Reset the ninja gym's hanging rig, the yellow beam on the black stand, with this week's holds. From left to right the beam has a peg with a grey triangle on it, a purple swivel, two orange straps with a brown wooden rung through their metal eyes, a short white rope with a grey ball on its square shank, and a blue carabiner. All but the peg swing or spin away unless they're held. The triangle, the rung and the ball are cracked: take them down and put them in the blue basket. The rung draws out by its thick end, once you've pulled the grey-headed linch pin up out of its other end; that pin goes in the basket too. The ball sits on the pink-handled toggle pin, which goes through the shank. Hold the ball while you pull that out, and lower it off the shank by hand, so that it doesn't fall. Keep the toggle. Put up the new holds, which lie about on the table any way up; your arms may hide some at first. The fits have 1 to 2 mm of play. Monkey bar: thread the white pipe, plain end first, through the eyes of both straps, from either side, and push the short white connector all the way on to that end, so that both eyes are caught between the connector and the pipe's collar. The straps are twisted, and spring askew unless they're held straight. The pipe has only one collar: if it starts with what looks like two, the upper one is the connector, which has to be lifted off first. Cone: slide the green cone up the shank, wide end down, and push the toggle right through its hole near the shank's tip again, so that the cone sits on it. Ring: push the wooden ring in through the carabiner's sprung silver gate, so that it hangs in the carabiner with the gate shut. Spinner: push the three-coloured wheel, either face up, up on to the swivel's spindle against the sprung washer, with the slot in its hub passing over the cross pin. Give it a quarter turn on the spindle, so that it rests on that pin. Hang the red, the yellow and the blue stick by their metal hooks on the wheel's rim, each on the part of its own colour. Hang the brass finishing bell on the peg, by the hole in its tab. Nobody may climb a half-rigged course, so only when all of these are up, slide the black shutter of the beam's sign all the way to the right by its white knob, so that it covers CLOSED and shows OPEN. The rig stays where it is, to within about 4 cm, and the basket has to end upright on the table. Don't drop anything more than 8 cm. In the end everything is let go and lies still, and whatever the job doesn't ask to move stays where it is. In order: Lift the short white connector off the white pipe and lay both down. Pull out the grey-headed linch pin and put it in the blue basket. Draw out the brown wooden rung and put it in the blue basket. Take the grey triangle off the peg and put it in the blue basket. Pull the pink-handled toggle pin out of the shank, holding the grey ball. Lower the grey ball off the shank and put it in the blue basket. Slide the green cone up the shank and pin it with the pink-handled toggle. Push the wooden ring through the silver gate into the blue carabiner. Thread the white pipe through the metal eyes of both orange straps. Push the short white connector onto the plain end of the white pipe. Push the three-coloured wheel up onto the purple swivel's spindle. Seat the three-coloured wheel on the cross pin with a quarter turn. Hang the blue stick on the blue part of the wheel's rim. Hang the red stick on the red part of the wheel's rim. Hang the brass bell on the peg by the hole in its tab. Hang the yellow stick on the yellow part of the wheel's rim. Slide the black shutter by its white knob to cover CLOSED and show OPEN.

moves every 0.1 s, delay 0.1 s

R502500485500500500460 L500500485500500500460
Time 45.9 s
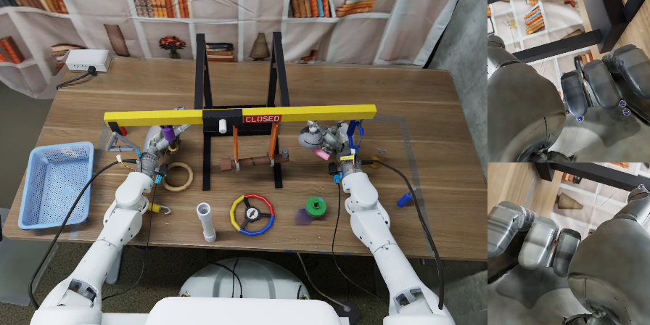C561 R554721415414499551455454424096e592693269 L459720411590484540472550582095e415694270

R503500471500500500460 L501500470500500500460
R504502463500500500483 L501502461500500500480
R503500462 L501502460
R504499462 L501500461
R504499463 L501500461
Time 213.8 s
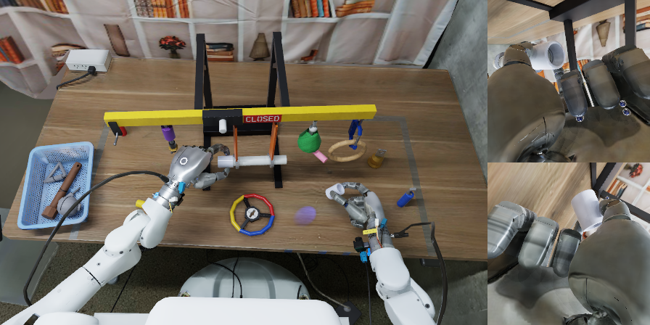C561 R564729360421530554439452438030e602681217 L489718375561567542494451587031e398686254

R472486512498501518490
R473486513498501518490
R473485514499500517490
R474483517500500517490
R477484518499500515490
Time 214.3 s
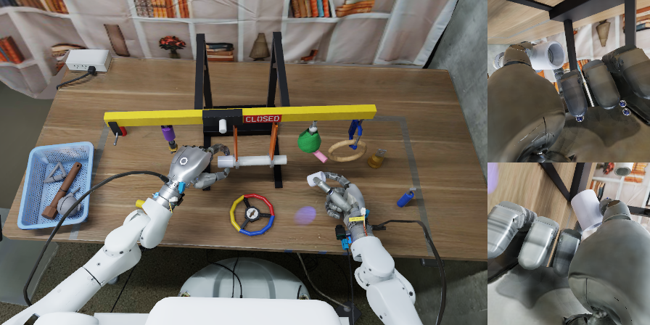C561 R551722367417506555456433440030e595688222 L489718375561567542494451587031e398686254

R481487516499499513490
R485488514500499510490
R489491511500499507490
R491493509500499506490
R492494507500499505490
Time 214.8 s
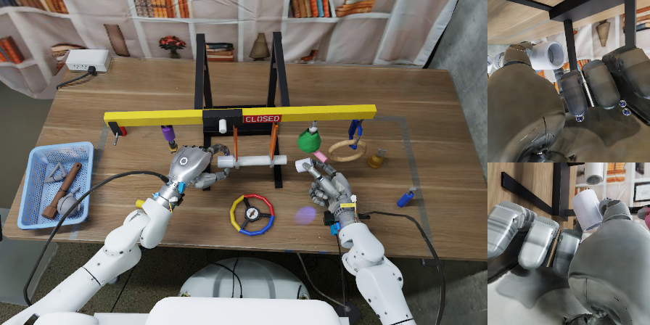C561 R545717374416492554469426440030e590693227 L489718375561567542494451587031e398686254

R493496506500500504490
R494496505500500503490
R495496505499500503490
R496496505499500504490
R495495505500499504490
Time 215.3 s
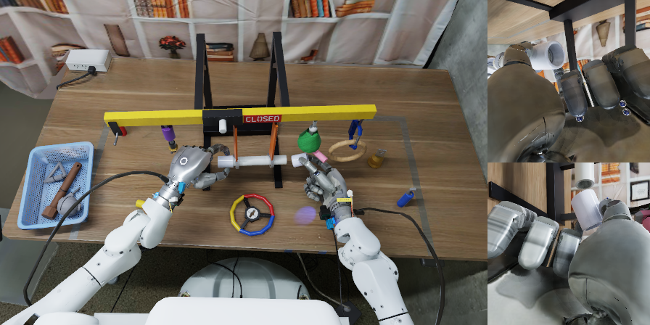C561 R542715376417488554473424441030e589695230 L489718375561567542494451587031e398686254

R497497503
hold
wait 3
R497498500
R495497500
R493496499
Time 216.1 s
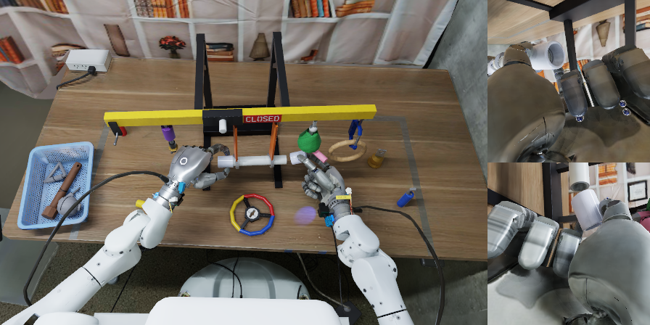C561 R541714377416486553475423441030e588695231 L489718375561567542494451587031e398686254

R492497499
R492498499
R492499500
R495501500
R498504500
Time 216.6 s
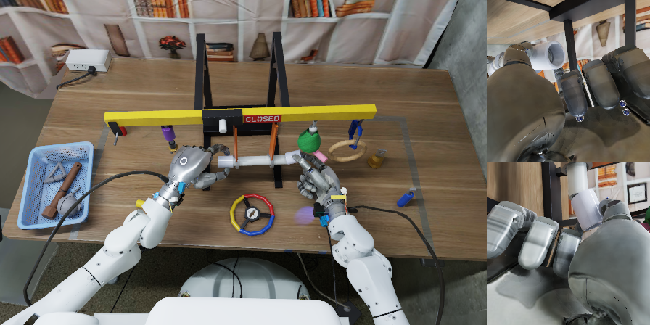C561 R537714377416486553476423441030e587696231 L489718375561567542494451587031e398686254

R500506500
R500506500
R499505500500501504490
R499506500499501508490
R499506500499500509490
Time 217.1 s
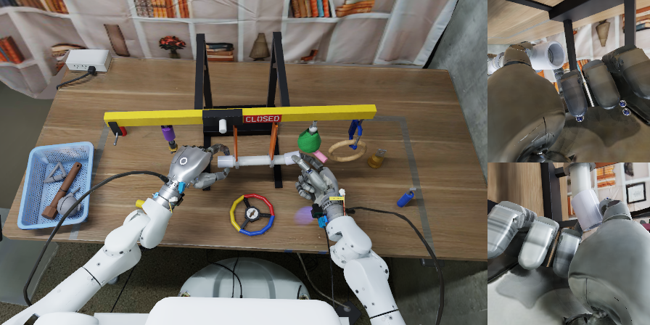C561 R537716377418480553480422441030e585697231 L489718375561567542494451587031e398686254

R499506499499500509490
R499506499499500510490
R498505499499500510490
R498505499499500509490
R499505499499500509490
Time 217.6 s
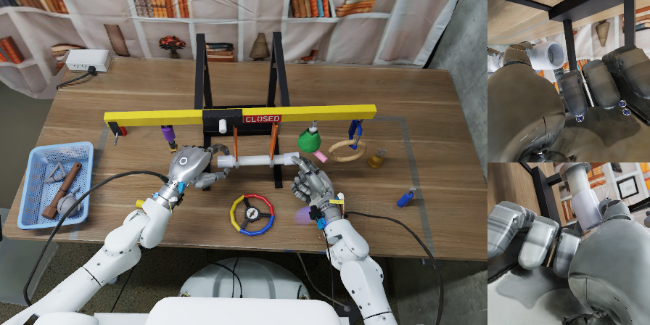C561 R536717377422467554494419441030e581698231 L489718375561567542494451587031e398686254

R499505500498500509490
R499505500498500508490
R498503500493500504490
R499502499488501501490
R500500500500500500490
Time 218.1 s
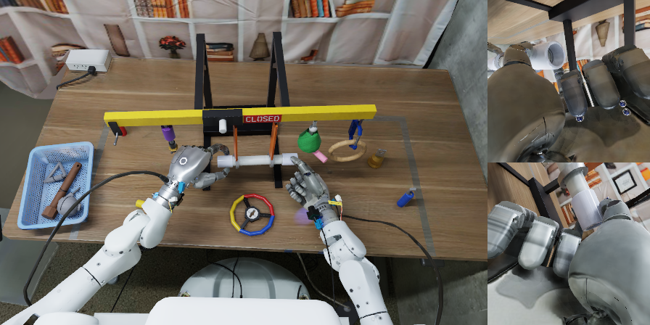C561 R535718377427463557503414448030e579699231 L489718375561567542494451587031e398686254

R500500500500500500490
R500502501497501501490
R500500500
hold
hold
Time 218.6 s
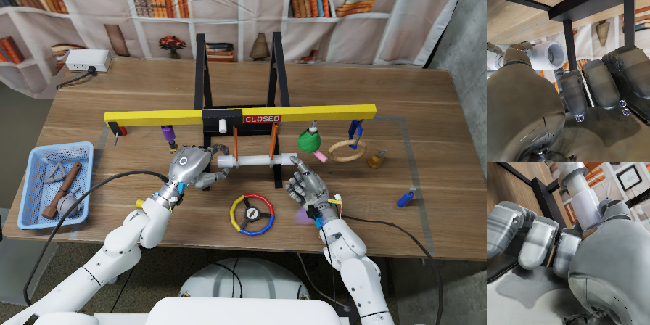C561 R535718377427463557504414449030e579699231 L489718375561567542494451587031e398686254

R498500500500500499490
R496500499499500498490
R493500499496500498490
R491500499494500499490
R492500499495500500490
R495500499
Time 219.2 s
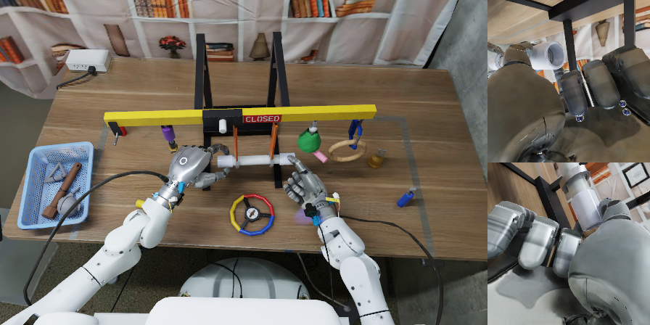C561 R533718377427468560502411455030e579699231 L489718375561567542494451587031e398686254

R497500499
R497500499
R497500499
R497500499
R497501499
R497501499
R497500499
R497500499499499500526 L500500500500501499535
R498501499499499500526 L500500500500501499535
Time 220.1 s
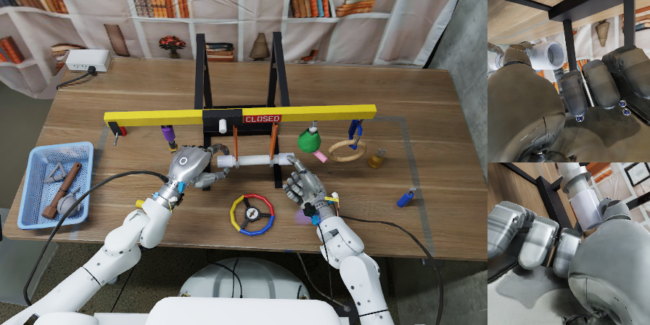C561 R532718377427469560502410456034e578699231 L489718375561567541494451587037e398686254

R499500499500499500516 L499499500501500500523
R504499501 L497497504
R504499502 L498497503
R503500501 L499497502
R502500501 L499498501
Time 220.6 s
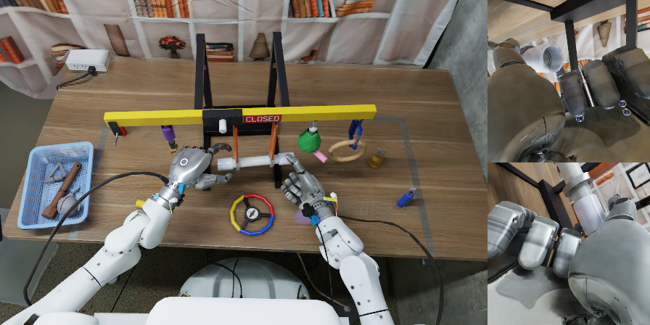C561 R532718377426468559502410456050e579699231 L489719374561567541495451587061e398686254

hold
hold
R509504493 L500489491
R517507486 L501479481
R522510483 L504481471498500500500
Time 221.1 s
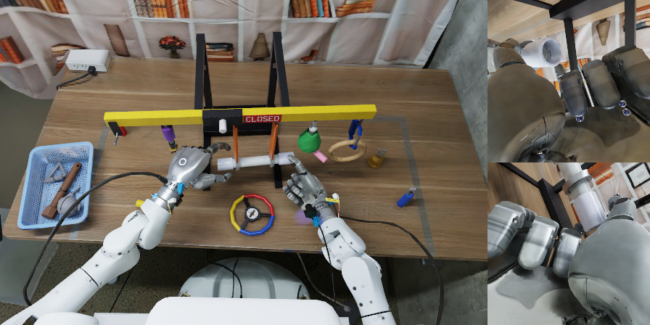C561 R535719375426469559502410456050e580698230 L489715372561567542494451587061e397684252

R522509482 L504489466497501500500
R513505489 L504503463496501500500
R505502496 L503513464495501501500
L504515468495501501500
L505518472493501501500
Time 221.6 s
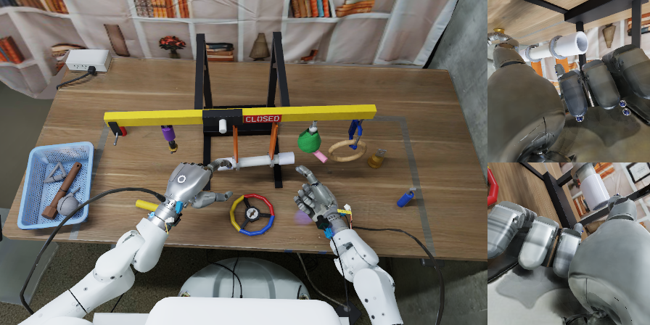C561 R541722370426469560502410456050e583695225 L490716356561570537496457590061e392679243

L506522473491502501500
L505519479493502501500
L507524486491502501500
L511531491487503502500
L509528494489503501500
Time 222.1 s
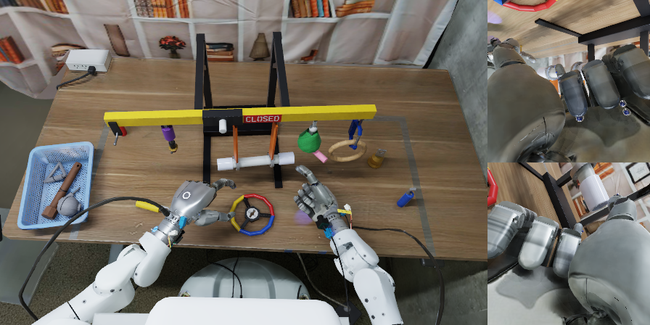C561 R540721370426469560502410456050e583695225 L494729347560577521501474596061e392679241

L510526496490503501500
L511528495488503501500
L510524496489503501500
L508517504493503501500
L507513509495502501500
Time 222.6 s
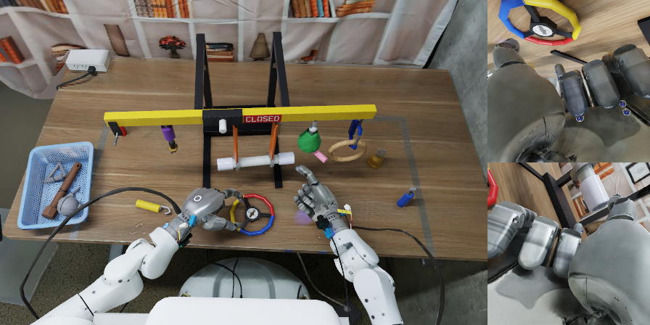C561 R540721370426469560502410456050e583695225 L498739345560580505506489599061e395682245

L505511510495501500500
L505509507496501500500
L504508506497501500500
L504506505497501500500
L503507504497501500500
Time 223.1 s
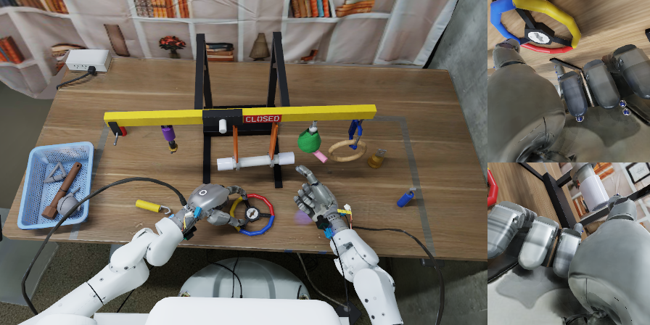C561 R540721370426469560502410456050e583695225 L500743350559580499508496600061e398686250

L503506504497501500500
L503507504497501501500
L503504503
L502502501
L501502499
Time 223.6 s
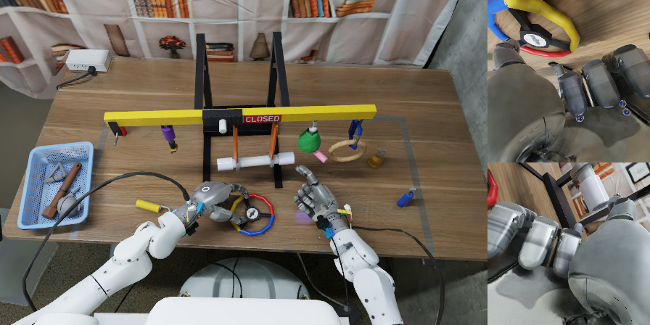C561 R540721370426469560502410456050e583695225 L501745351559581496509499600061e399687252

L500502499
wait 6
L505506499
L509511499
L511511498
L508507499500499499500
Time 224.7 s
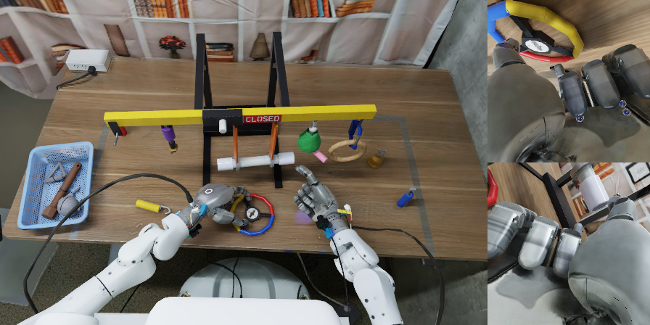C561 R540721370426469560502410456050e583695225 L503749350559581495509499600061e401688253

L506506500
L504506500
L504506500
L505505500
L505505500
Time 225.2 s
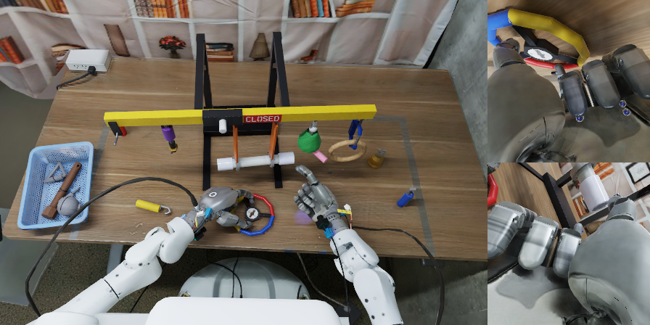C561 R540721370426469560502410456050e583695225 L506752350559581496508499600061e404690253

L505504500
L503502501
hold
hold
hold
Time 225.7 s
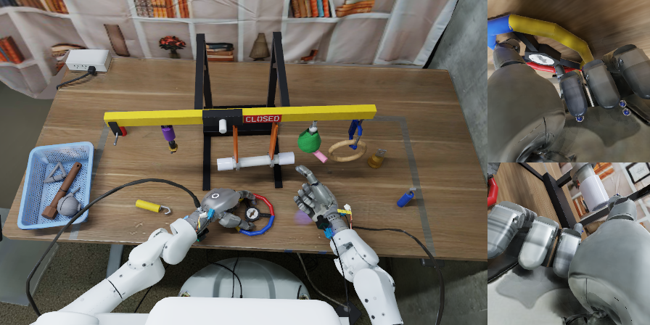C561 R540721370426469560502410456050e583695225 L507753350559581496508500600061e405691253

hold
L500499500500500500465
L500499500500500500465
L500499500500500500484
L500499500500500500484
L500499500500500500484
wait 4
R500500500500500500496 L500485500
L500470500
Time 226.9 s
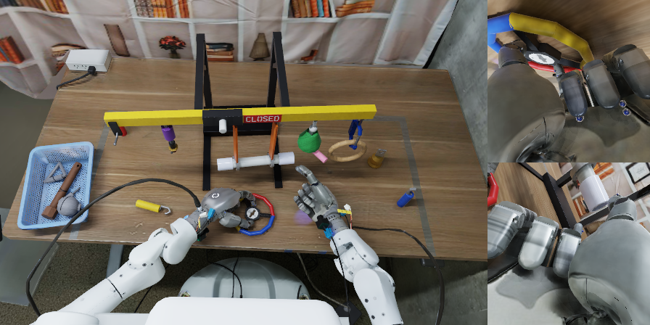C561 R540721370426469560502410456050e583695225 L507752350559581495508500600047e404690253

L500471501
L495472501499499498490
L490470498496499498490
L492475500
L485477500497498497490
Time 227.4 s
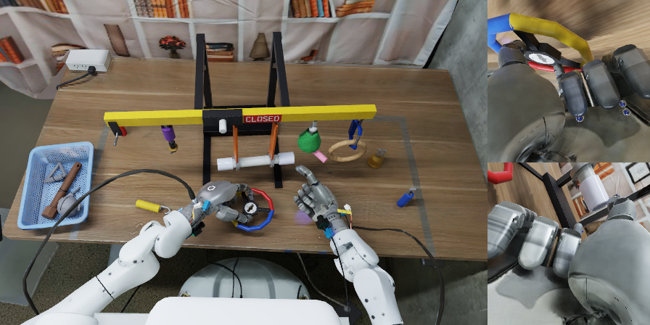C561 R540721370426469560502410456049e583695225 L505737350561579494507502600047e399687251

L477479496492496494490
L471478499492495495490
L470477499492496494490
L469477498491496494490
L468478499491496494490
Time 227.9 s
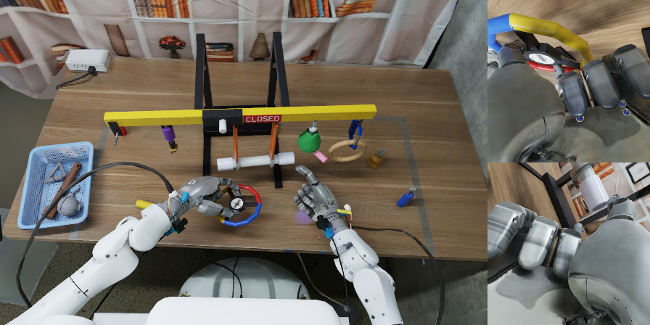C561 R540721370426469560502410456049e583695225 L493727347570569485502520598047e393680246

L469477499491495494490
L467477498491495494490
L468478498492496494490e489482487
L472482500493496494490e491486490
L475486500493496495490
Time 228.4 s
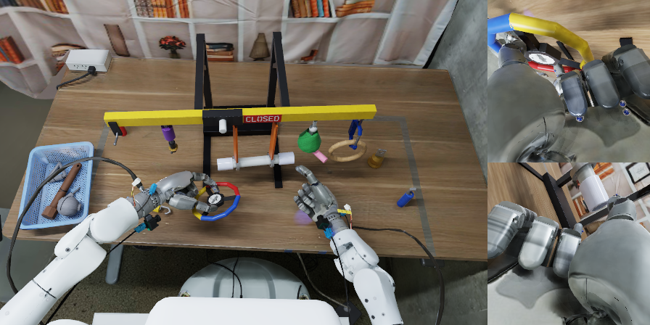C561 R540721370426469560502410456049e583695225 L480716345580556479499536593047e388673239

L476488500492496494490
L476488501492496494490
L476489502489496492490
L476490503487495489490
R494498496496498506500 L478494506488494489490
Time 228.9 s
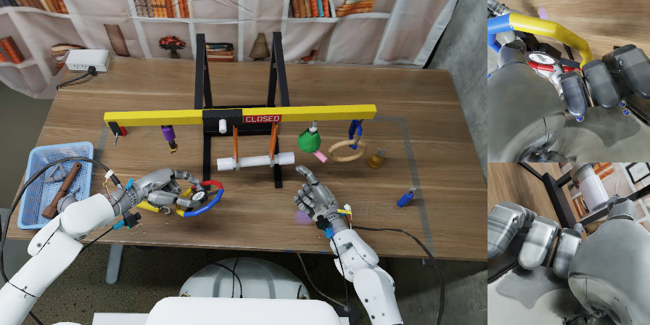C561 R540721370426469560502410456049e583695225 L470709344588539474501553585047e387671236

R489497493491495512500 L481497506488494490490
R487496491490493513500 L485498506487495489490
R489495492490494513500 L486499507487495488490
R489495493490494513500 L486500507487494487490
R488495493490494513500 L487501507487494487490
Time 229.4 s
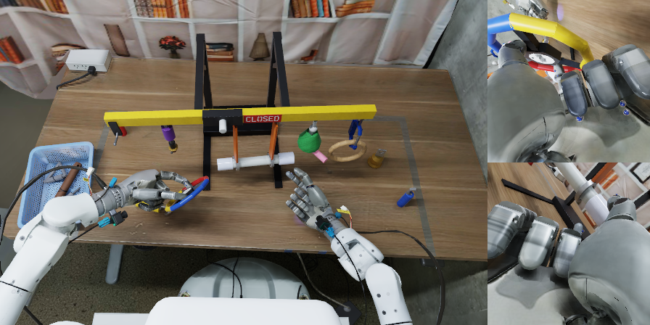C561 R533719366429461558529408473049e584695226 L464708346596513476508570571047e389674237

R489496493490494513500 L487501506487495487490
R489497492489494513500 L488501506487495486490
R489498493490494512500 L488502506488495486490
R488498494491494512500 L488502506488495486490
R488498494491494511500 L488502506488495485490
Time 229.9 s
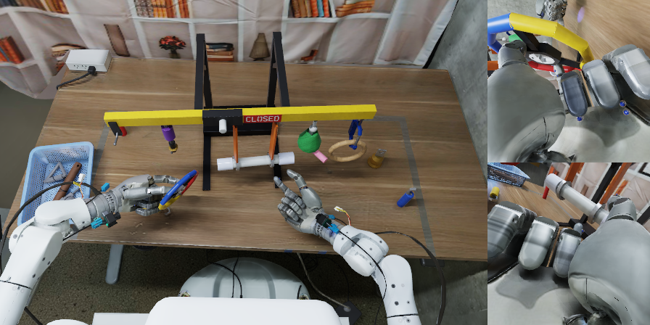C561 R527716361433454558554416494049e585696230 L458707348597485484522581554047e392678238

R487498494491494510500 L489502506488495485490
R483496493490494510500 L489502506488495485490
R479495492489493511500 L489502505489495484490
R476494493490493509500 L489502505489495484490
R475495495491494507500 L489503505489495484490
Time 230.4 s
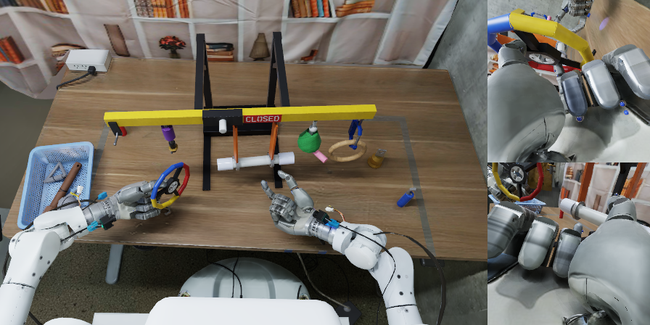C561 R518713358436451560568429515049e586697235 L453707350590456497541582540047e395682240

R474493496492494507500 L489502505490495484490
R474493496492494507500 L489502505490495484490
R470491496491495506500 L491502505492496486490
R466489496491496506500 L492501504493496487490
R463485496492497507500e501501509 L493501504494496488490
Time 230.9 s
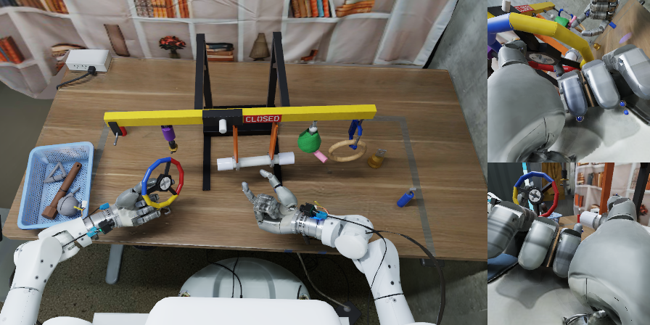C561 R505708356437453562575441531049e585698239 L449707352575435512559574531047e399686241

R463485496492500507500e500500503 L492502503493496487490
R462486494491502506500 L492501504493496486490
R469488493493502505500 L494502503495497489490
R470487494493505506500e488503491 L494502503495496490490
R468488496491509506500e483503488 L493500504494495487490
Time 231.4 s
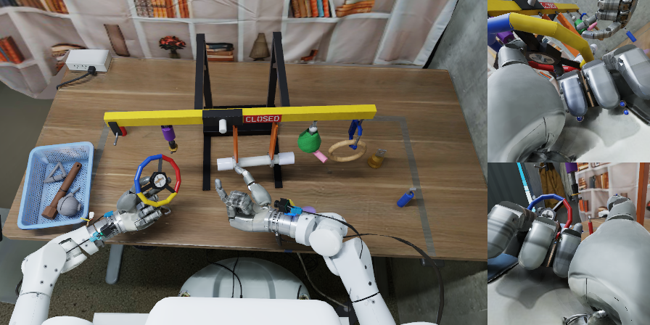C561 R490702356446457572582454534049e578700238 L446707353559423523572563528047e404689241

R470488492493506505500 L495502503495496490490
R470485494494508506500 L496503503495497491490
R469485500494513505500 L495501504495496489490
R471485496495509506500e473502490 L497501504496496491490
R472485497496509505500e474500493 L499502504496497492490
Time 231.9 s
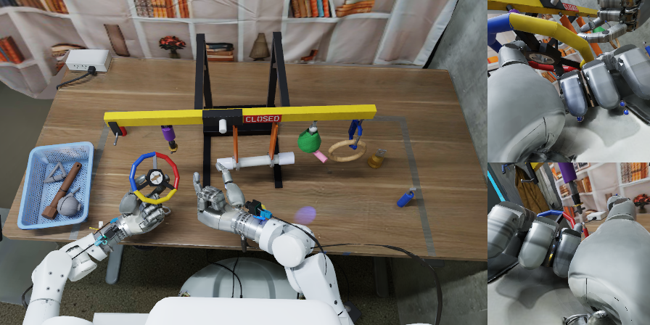C561 R476696356466462586591465521049e565701232 L444707355541415534581551528047e408692239

R473486503496513504500 L499501504496496490490
R477486498497507505500e476500497 L500502503498497494490e506503499
R488495495e501501505 L500502501e500500500
Re512503510 L499502500e498499501
R498498500e512503511 Le500500501
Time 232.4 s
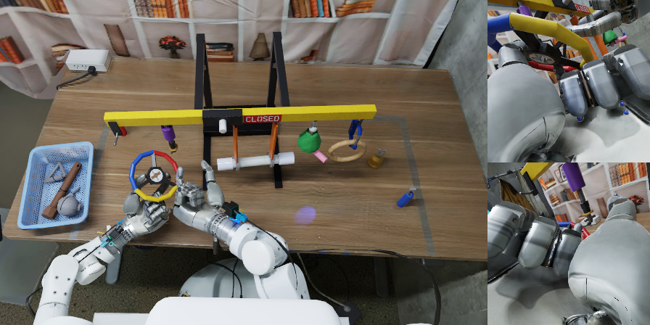C561 R470693356475464590594469514049e558701232 L444707356535414537584546529047e411693239

R487491504499507501500 L500501502498499495490
R488491504499507501500e484501505 L500501502498499495490e505503499
R488495497e502502510 L500501502e503502499
R498502499e514503512 L500501501e501500499
Re513503513 Le501500499
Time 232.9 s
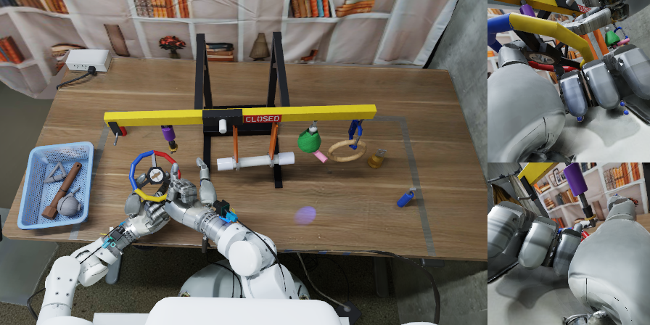C561 R467691357481464592595470508049e557702235 L444707356531413538585543529047e412694239

R489492503500508501500 L500500502498498496490
R489493504500508501500e483501508 L500500502498498496490e507503498
R487498496e501502512 Le503501498
R499505499e513503515 Le500500500
Re513502515 Le500500500
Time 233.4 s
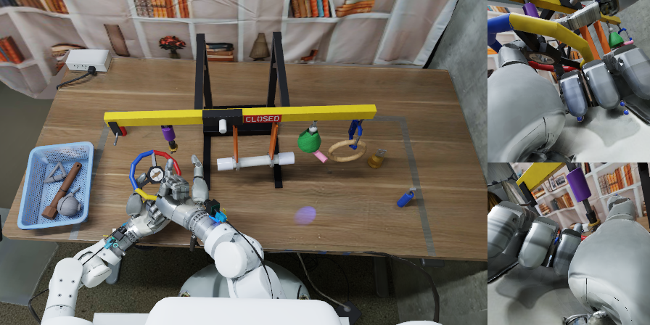C561 R464689358488464593596471501049e554703240 L444707356527413540586540530047e414695238

R490493504499507501500 L506500505498497492490
R489493504499507500500e481500511 L506500505498497492490e514506498
R489498498e498501514 L505501501499499497490e507503498
R499506499e511502516 Le500500499
R491496505499508501500 L505499505497497493490
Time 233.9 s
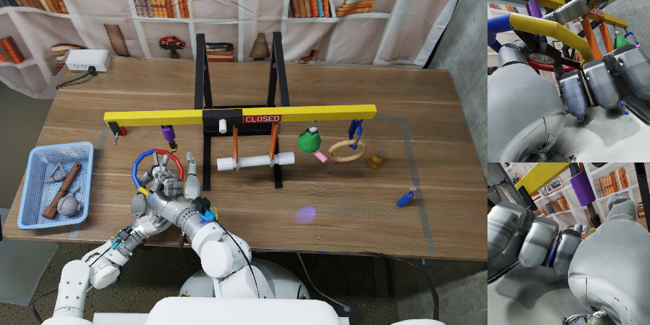C561 R461687359494465594596472496049e551703245 L446707358520412543588535531047e418696238

R490494504499508501500e480498512 L506499505497497492490e514505497
R490500497e497500515 L506500500499499496490e508503499
R500507499e511502516 Le501500500
R493497506500507499500 L506499505499497493490
R493495505500507500500e483497514 L507499505499497493490e515505499
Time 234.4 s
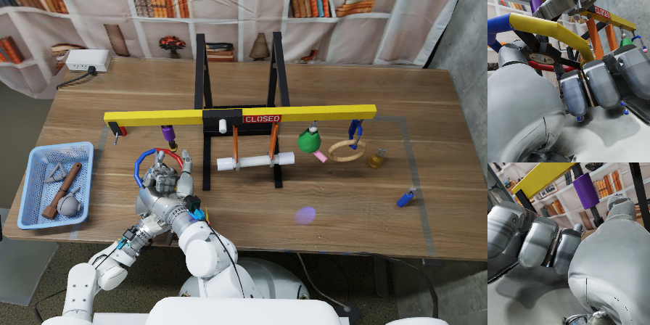C561 R459684362506466594595473485049e546702250 L447707359509412546590527535047e422698237

R492501499e499499515 L507500502499499497490e508502499
R492501505499506499500 L507499505498496493490
R494494515500507499500 L512498508497493485490
R495493519500503499500 L519500509496493482490
R505500523 L517500510496494485490
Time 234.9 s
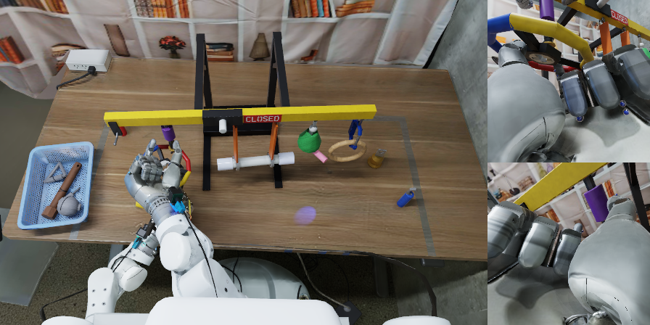C561 R454680366512466593594475478049e537699255 L452707363488414550590512542047e432700236

R506498522 L513498509498495488490
R506499517 L510498507499496491490
R504500509 L506499509499497495490
R502503503e506500512 L504500510
R501504500e506501511 L502499510500499498490
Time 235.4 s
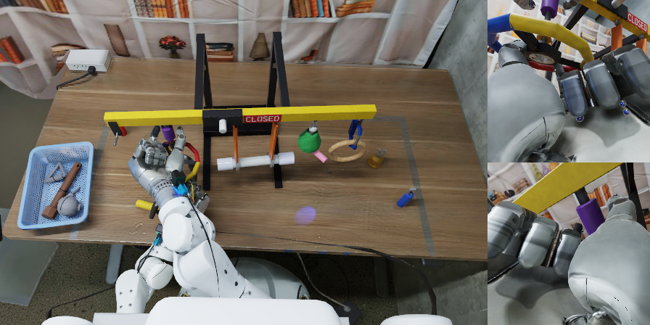C561 R455678373513467593594475478049e536699261 L456706367475418551588502547047e442701237

R502503500 L502499509
R502503500 L502500509
R502504500 L501500509499500499490
R502503500 L502500508
L502500505
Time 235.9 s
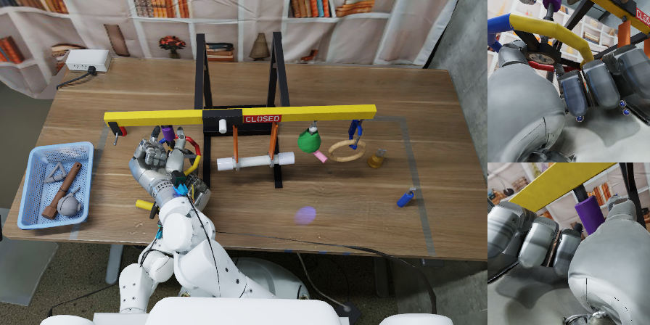C561 R456679373513466593594474478049e537699263 L456706371473419552588501547047e443702239

L501500503
Re502500506
Re502500505
hold
hold
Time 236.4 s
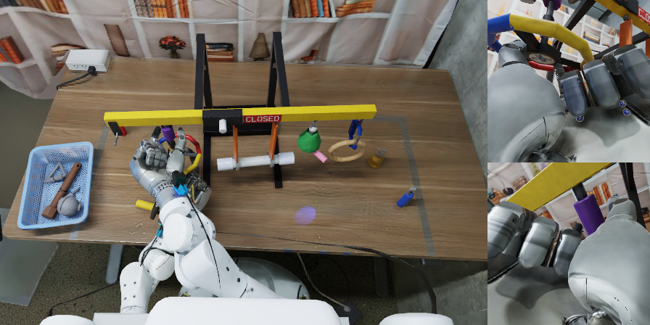C561 R456679373513466593594474477049e538699264 L457706372473419552588501547047e443702240

hold
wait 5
L499498499
L498496498
L498493498
L498492499
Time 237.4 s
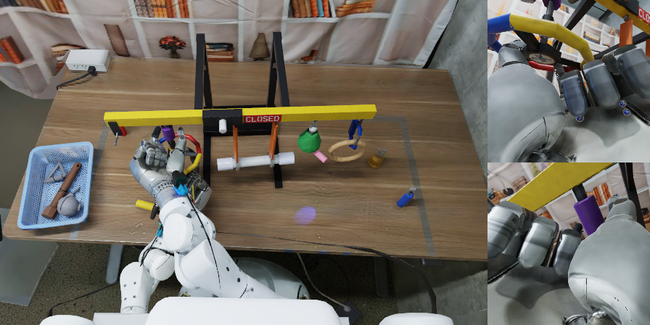C561 R456679373513466593594474477049e538699264 L457705371473419552588501547047e444702240

L499492499
L499492499
L498492499
L499492499
L499491499
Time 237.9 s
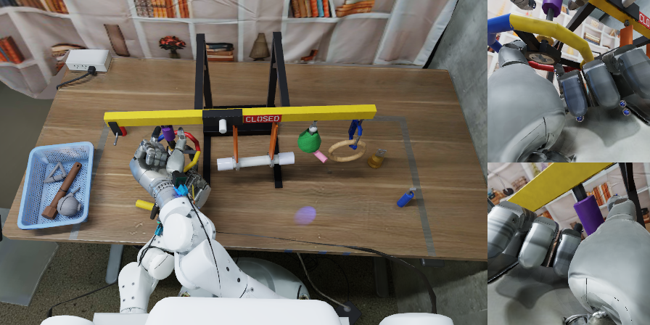C561 R456679373513466593594474477049e538699264 L456702372473419552588501547047e444702238

L499491499
L499492499
L500492499
L500492499
L499492499
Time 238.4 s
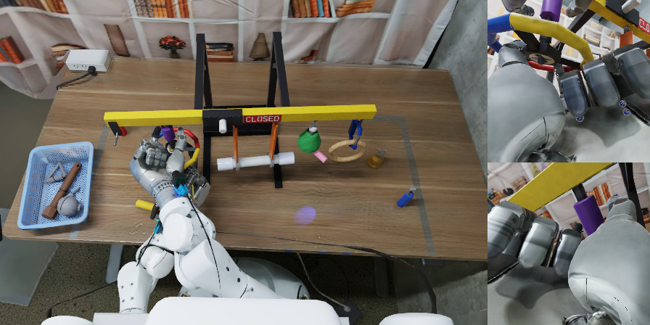C561 R456679373513466593594474477049e538699264 L456699372473419552588501547047e445702237

L499494499
L499496499
L499497499
L499497499
L499497499
L499497499
L500498499
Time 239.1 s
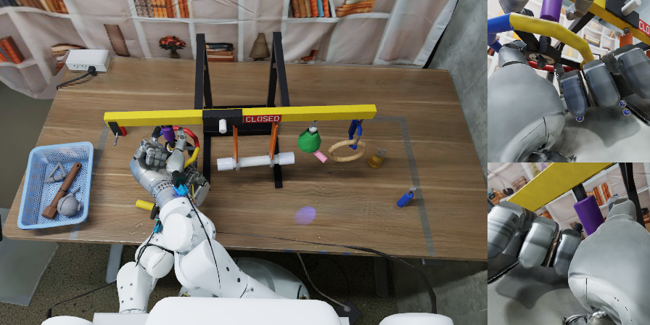C561 R456679373513466593594474477049e537699264 L456698371473419552588501547047e445701236

hold
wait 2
R501500499500503500471
R501500499500506500471
R500501498499507500492
R500501498499507500500
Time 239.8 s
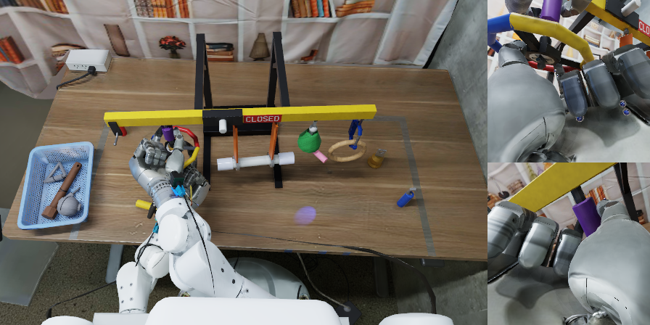C561 R456679373519467592592474471025e535698263 L456698371473419552588501547047e445701236

R500501498500504500500
R500502499
hold
hold
hold
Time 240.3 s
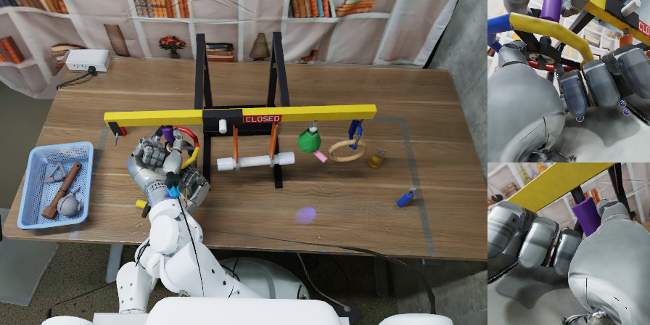C561 R457679373523467591591475468025e534697263 L456697371473419552588501547047e445701236

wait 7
R500501499500494499500
R499501499500489499500
R500500500500486500500
R500500500499486500500
R500500501499486500500
R500501501500486500500
